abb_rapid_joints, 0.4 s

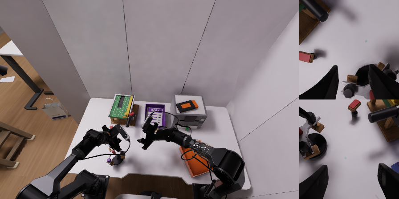R joints 50 98 -64 30 25 -42, 244 67 187, 21 65 -73, 94 -35 -3, 61. L joints -20 60 -37 -6 45 32, 219 208 188, 39 -22 -90, -72 -68 -15, 37. Camera -99 12 972, 62 4 -79, 8 -100 2
T_ROB_R: MoveAbsJ [50.1,97.8,-64.3,30.1,25.1,-42.1], vmax, fine, tool0;
T_ROB_R: g_MoveTo 61.4;
T_ROB_L: MoveAbsJ [-20.1,60.0,-37.3,-5.5,44.8,31.6], vmax, fine, tool0;
T_ROB_L: g_MoveTo 36.6;

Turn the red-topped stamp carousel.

T_ROB_R: MoveAbsJ [66.1,103.6,-47.5,10.1,-13.3,-13.0], vmax, fine, tool0;
T_ROB_R: g_MoveTo 62.0;
T_ROB_L: MoveAbsJ [-13.6,60.5,-40.1,-8.1,67.7,58.8], vmax, fine, tool0;
T_ROB_L: g_MoveTo 36.0;
